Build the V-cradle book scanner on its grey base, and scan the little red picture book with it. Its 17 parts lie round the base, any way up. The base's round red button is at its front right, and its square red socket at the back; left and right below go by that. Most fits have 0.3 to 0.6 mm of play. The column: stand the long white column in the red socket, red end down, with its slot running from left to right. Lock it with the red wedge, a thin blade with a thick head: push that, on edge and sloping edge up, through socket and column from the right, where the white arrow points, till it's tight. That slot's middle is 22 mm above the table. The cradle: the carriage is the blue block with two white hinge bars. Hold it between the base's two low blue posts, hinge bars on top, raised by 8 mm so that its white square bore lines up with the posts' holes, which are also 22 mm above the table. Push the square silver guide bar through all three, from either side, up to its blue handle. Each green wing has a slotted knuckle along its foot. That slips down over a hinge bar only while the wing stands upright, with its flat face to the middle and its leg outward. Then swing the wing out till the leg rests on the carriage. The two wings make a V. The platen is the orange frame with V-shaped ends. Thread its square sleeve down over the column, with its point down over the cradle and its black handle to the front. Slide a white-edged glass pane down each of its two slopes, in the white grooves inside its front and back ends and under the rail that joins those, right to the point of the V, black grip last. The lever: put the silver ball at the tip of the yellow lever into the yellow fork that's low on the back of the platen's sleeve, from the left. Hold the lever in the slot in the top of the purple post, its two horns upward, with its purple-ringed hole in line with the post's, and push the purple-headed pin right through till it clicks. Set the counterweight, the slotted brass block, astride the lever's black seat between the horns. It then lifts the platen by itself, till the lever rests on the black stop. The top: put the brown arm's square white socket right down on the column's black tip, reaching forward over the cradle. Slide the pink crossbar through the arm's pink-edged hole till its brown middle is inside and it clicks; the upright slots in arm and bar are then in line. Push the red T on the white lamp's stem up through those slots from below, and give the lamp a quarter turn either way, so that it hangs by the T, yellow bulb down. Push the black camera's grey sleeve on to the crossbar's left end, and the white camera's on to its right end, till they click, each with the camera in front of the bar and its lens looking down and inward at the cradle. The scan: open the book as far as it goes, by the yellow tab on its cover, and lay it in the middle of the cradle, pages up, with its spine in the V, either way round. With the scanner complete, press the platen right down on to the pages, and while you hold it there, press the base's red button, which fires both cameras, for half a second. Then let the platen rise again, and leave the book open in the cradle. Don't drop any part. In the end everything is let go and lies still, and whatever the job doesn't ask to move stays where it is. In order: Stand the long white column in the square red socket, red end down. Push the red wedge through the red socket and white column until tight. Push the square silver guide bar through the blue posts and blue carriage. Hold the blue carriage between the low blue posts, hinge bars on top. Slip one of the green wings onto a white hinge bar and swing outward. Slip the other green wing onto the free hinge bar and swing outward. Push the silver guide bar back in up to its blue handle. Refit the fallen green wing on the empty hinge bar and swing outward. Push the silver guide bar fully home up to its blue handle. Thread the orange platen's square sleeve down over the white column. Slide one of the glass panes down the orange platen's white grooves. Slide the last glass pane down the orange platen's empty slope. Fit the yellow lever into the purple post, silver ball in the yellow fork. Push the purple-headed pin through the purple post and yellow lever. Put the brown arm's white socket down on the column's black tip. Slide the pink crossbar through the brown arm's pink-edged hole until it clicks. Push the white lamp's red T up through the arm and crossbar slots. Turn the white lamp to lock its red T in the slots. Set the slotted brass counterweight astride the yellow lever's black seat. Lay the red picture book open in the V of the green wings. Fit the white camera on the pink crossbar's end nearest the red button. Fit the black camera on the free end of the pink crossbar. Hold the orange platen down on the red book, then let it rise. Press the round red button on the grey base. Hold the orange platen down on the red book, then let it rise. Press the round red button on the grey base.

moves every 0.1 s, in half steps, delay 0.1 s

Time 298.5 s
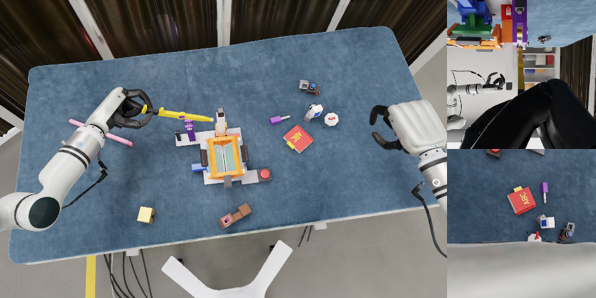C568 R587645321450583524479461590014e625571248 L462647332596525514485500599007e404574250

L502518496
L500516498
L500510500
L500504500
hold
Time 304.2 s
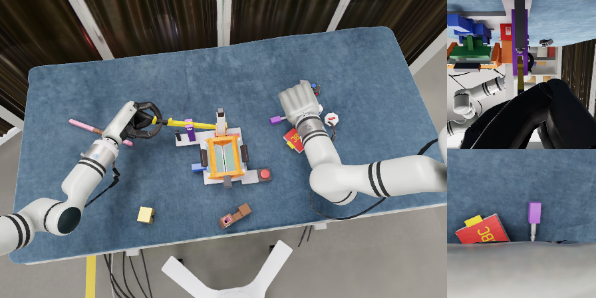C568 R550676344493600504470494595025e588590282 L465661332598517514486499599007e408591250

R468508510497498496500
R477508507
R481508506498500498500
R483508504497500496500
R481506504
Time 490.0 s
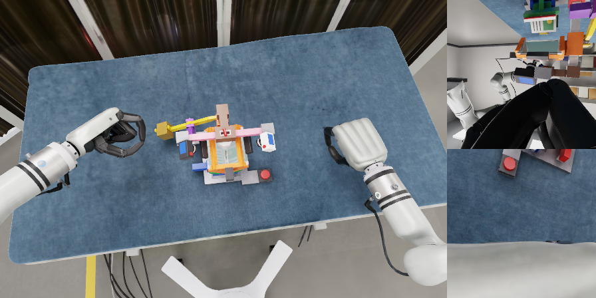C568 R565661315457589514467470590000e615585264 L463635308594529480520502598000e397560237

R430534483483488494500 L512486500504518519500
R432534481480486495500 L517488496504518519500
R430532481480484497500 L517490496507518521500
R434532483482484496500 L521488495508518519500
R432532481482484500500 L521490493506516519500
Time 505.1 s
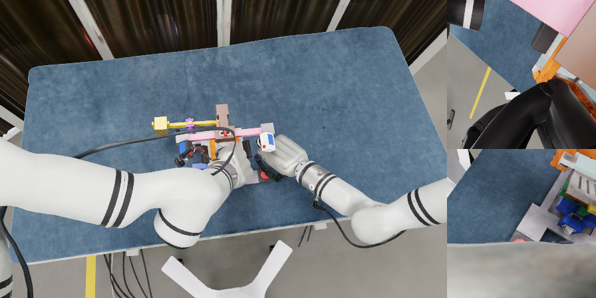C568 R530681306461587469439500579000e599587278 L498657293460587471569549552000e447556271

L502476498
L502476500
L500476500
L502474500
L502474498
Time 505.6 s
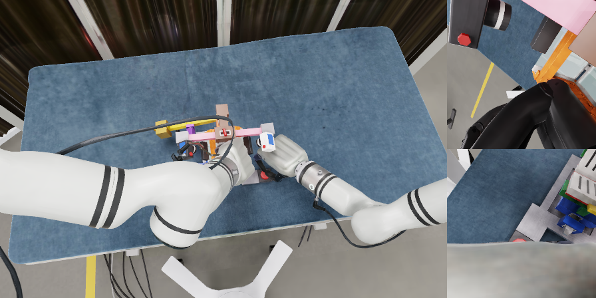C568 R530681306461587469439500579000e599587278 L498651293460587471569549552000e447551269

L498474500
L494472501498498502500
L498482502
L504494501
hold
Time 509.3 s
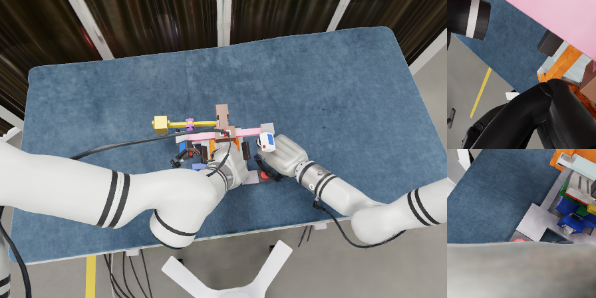C568 R530681306461587469439500579000e599587278 L496659292460587470568550553000e446558271

L496514499
L496516499
L496514498
L500512498
L504512499500502498500
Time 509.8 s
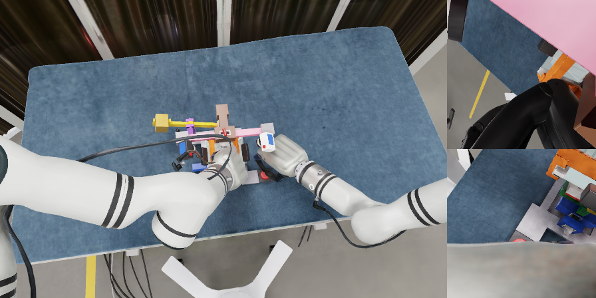C568 R530681306461587469439500579000e599587278 L496662292460587470568550553000e446560272

L502508498
L498504498
L498502498
L498502498
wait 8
L500504500
L498506500
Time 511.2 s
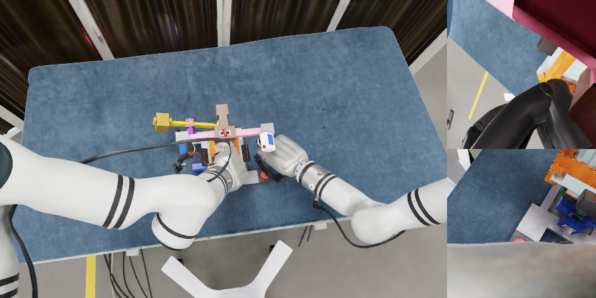C568 R530681306461587469439500579000e599587278 L496663292460587471569549553000e446562272

L498506498
L496506498
L496506498
L496504498
L496504498
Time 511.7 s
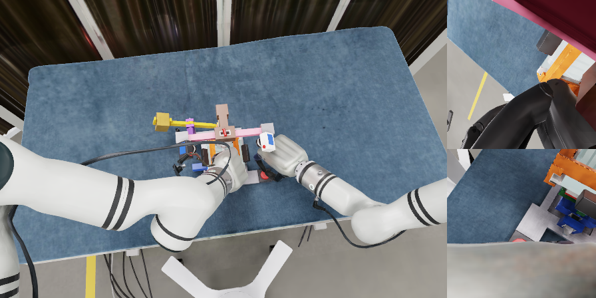C568 R530681306461587469439500579000e599587278 L496664292461587471570549553000e446562272

L496504498
L498504498
L498504498
L496504498
L496504498
R501508496 L498504498
R501516492498500500500 L498504498
R501520490 L496504498
R501518492 L496504498
R499518494 L498504498
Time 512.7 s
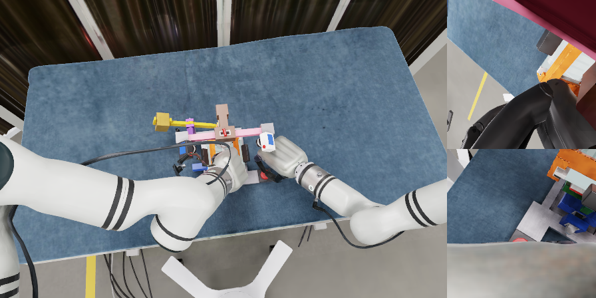C568 R530683306461587469439500579000e598589278 L496664292461587471570549553000e446562272

R499514494 L498504498
R498512498 L496504498
R498510504 L496504498
R498508502 L498504498
R498504500 L498504498
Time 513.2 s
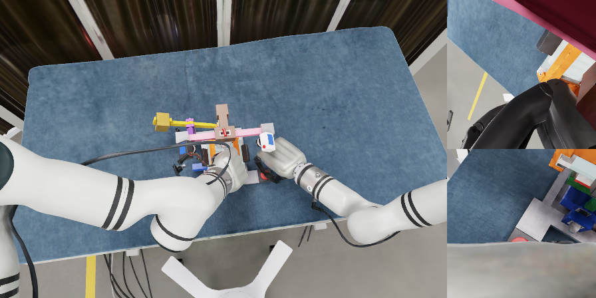C568 R530686306461586469439501579000e598591278 L496664292461587471570549553000e446562272

R498502498 L496504498
L496504498
R498502498 L498504498
L498504498
L496504498
L496504498
L498504498
L498504498
R498502498 L496504498
R498504498 L496504498
R498502498 L498504498
L498504498
L498504498
L498504498
L498504498
L496504498
L496504498
R499502496 L498504498
R499502496 L498504498
R500502498 L498504498
R500502498 L498504498
R499502496 L498504498
R500500500 L496504498
L496504498
R500498498 L498504498
R502500498 L498504498
L498504498
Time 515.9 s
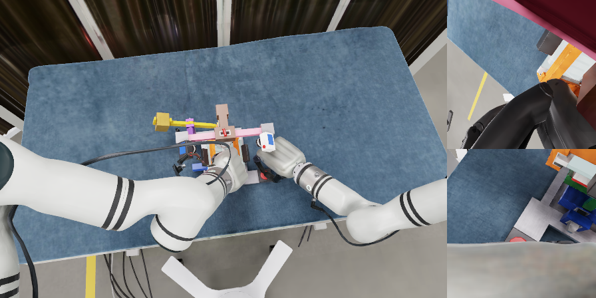C568 R530686306461586469439501579000e598591278 L496664292461587471570549553000e446562272

L498504498
L498504498
L496504498
L496504498
L498504498
L498504498
L498504498
L498504498
R500504500 L498504498
L498504498
L498504498
L498504498
L498504498
L496504498
L496504498
L498504498
L498504498
L498504498
L498504498
L498504498
L498504498
L496504498
L498504498
R498480498 L498504498
R499458496502502500500 L498504498
R498466500 L498504498
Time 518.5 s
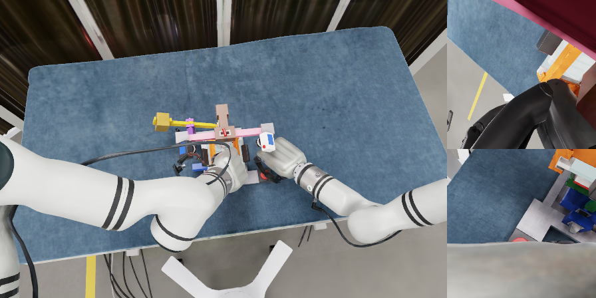C568 R530685306461586468439501579000e598590278 L496664292461587471570549553000e446562272

R498484504 L498504498
R498494504 L496504498
R498496504 L496504498
R497496506 L498504498
R497496506 L498504498
R498496504 L498504498
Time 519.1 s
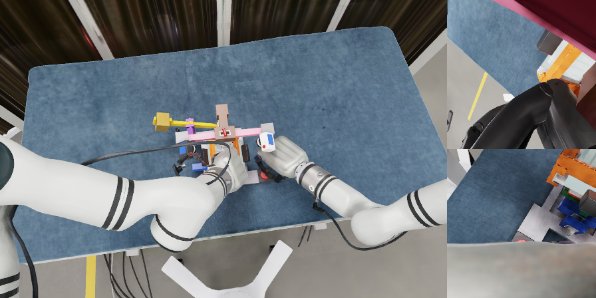C568 R530682305460586469439501579000e599587278 L496664292461587471570549553000e446562272

L498504498
L498504498
L498504498
L498504498
L502496500
L508490503
L508482503
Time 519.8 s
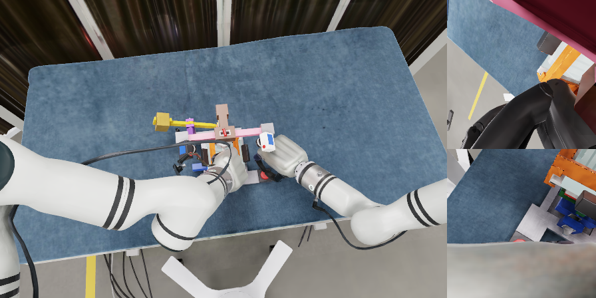C568 R530681306460587469439500579000e599587278 L496664292460587470569550553000e446562272

L506474501
L503472504
L501472504
L501472504
L501472504
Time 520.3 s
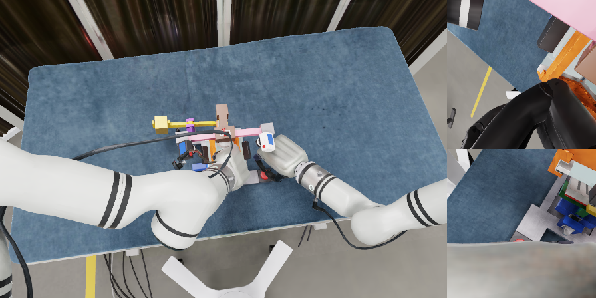C568 R530681306460587469439500579000e599587278 L497659292460587470569550552000e446557271

L501472504
L501472504
L503470504
L503470504
L504472502
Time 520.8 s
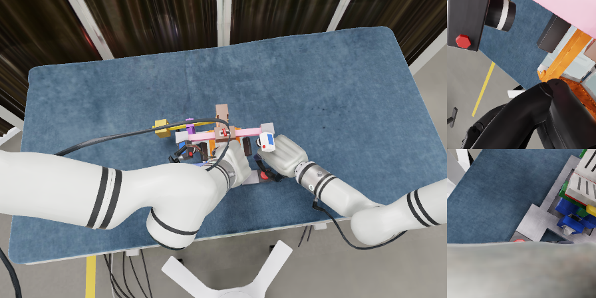C568 R530681306460587469439500579000e599587278 L497652292460587470569550552000e446552270

L502472502
L498470504
L494470503
L496480503
L501492504
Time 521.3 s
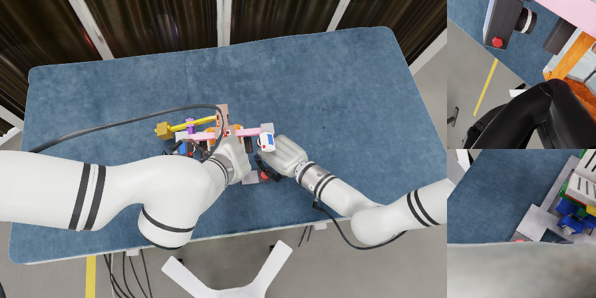C568 R530681306460587469439500579000e599587278 L496646292460587470569550552000e444547267

L502496502
L502496502
L502496502
L502496502
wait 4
R524486505506504503527 L491474505502490488527
R545472508512508504527 L483448508503480476527
R565472512512512504516 L469444518505478474517
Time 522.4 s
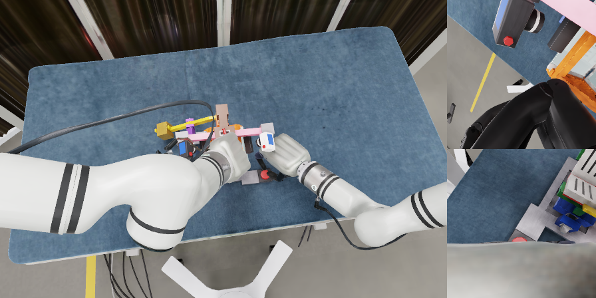C568 R532679307459587473440497580013e601587277 L495642292467589469569545556012e440545265

R567474513512510504505 L462454515503482476505
R569478513512510502500 L460460513503484480500
R569476515510512503500 L450466514502484482500
R568474517510512503500 L440472512500484482500
R570474517512512502500 L432474513500482482500
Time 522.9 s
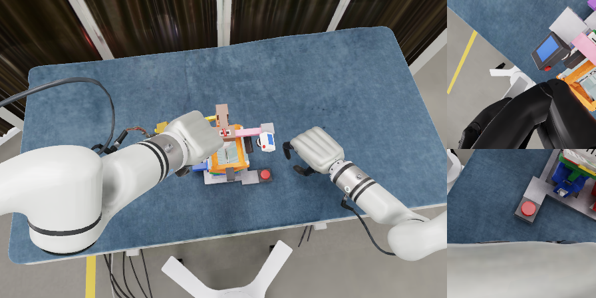C568 R548671310453587486448486584019e611583269 L485631295490594467567530568020e421539253

R566474517512514502500 L432482509500484484500
R564472516512514504500 L429492507500486488500
R560470516512514504500 L427496507500486488500
R543482510508510501500 L451498504499490492500
R539478509508510501500 L449502503499492496500
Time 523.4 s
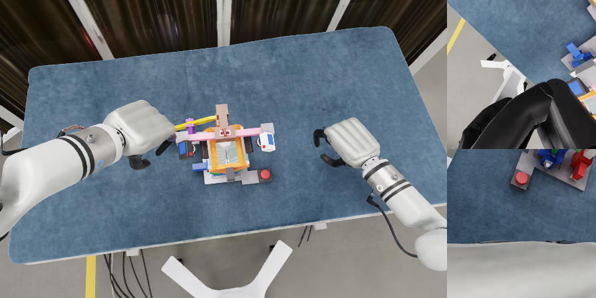C568 R563664315449586501459475588019e617580262 L468627298505594468561523576020e409535236

R549468512510512503500 L439506502501494494500
R558462518512516504500 L423510504499486494500
R539476511508510501500 L452506500499490496500
R535474509508510501500 L454506500503492494500
R543464510508512501500 L441512500505492495500
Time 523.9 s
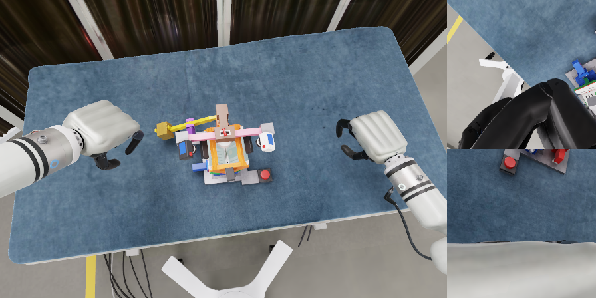C568 R573656318448585513468467589019e620577258 L454628298511594469558520579020e408531228

R551456513508514503500 L421518500502488496500
R535472509506508503500 L450510500502492498500
R530480504504506501500 L452512498506492499500
R532480502504508499500 L442516498509488493500
R536474503504510499500 L430524493507480489500
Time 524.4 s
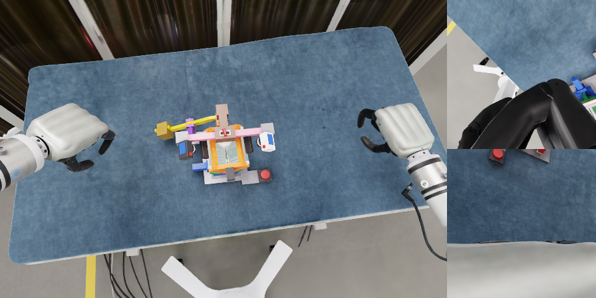C568 R583648320448583522476462589019e622573255 L439631299515596475553514584020e404534222

R524484501 L454514498507488495500
R510494501 L458514497509484491500
L444516499517482490500
L442522493512476485500e480532469
L448520495516476486500e482536471
